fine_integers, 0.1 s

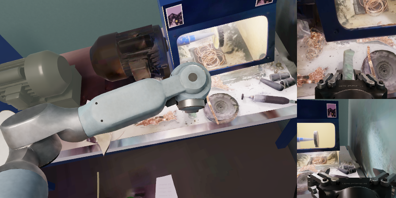R 422 -204 182, 95 15 -27, 16 -99 2, 104. L 517 128 42, 33 8 -94, 20 -98 -2, 28. Camera 122 37 740, 48 30 -82, 22 -95 -22
42173,-20398,18167,-24248,-2174,-18485,10360,51666,12812,4184,-30307,-3002,-5284,2765

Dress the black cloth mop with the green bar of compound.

42173,-20398,18167,-24248,-2174,-18485,10360,52124,13182,3100,-30329,-3818,-4755,0
